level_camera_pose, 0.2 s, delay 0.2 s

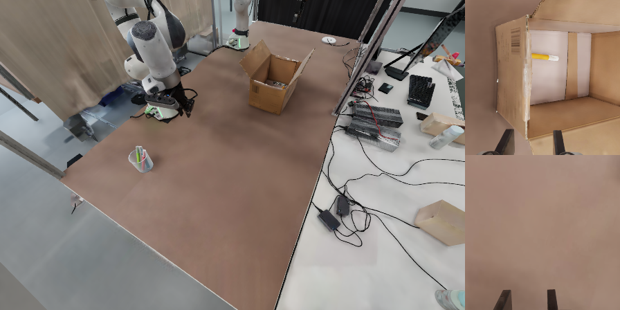R -216 557 619, 8 99 13, -95 3 30, 33. L 390 464 1357, -25 85 -47, -40 -53 -75, 34. Camera 849, -1 82 58, 100 1 0
R446639405508599513405503530033 L597616589475585453460447425034

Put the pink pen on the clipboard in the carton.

R427643403506599510402504521033 L597616589475585453460447425035
